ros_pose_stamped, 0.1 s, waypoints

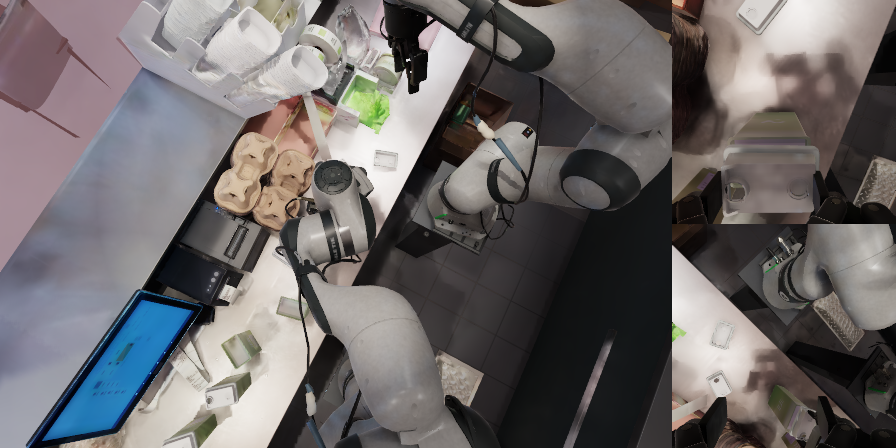R 260 -330 493, -31 24 -92, -65 65 39, 74. L 277 -55 212, -2 -1 -100, -95 -32 2, 70. Camera 185 125 1210, 8 -16 -98, -88 -47 0
right_pose: {position: {x: 0.2604, y: -0.3295, z: 0.4926}, orientation: {x: 0.378, y: -0.904, z: -0.174, w: 0.101}}
right_gripper: {position: 0.0736}
left_pose: {position: {x: 0.2767, y: -0.0551, z: 0.2122}, orientation: {x: 0.814, y: -0.581, z: -0.008, w: 0.009}}
left_gripper: {position: 0.0700}

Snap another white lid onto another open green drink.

right_pose: {position: {x: 0.2597, y: -0.3302, z: 0.4917}, orientation: {x: 0.380, y: -0.903, z: -0.174, w: 0.101}}
right_gripper: {position: 0.0737}
left_pose: {position: {x: 0.2803, y: -0.0570, z: 0.2111}, orientation: {x: 0.820, y: -0.573, z: 0.001, w: 0.002}}
left_gripper: {position: 0.0304}
